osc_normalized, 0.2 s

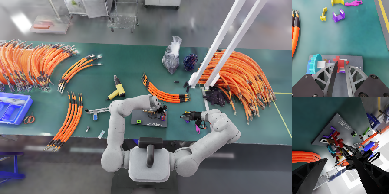R 391 -280 199, 23 81 -54, -65 54 54, 58. L 429 -136 128, -2 -50 -86, -100 3 0, 16. Camera -104 26 1395, 48 0 -88, 3 -100 1

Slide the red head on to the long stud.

[0.000, 0.000, 0.000, 0.000, 0.000, 0.000, -0.42, 0.043, -0.002, 0.001, 0.000, 0.000, 0.000, 1.00]
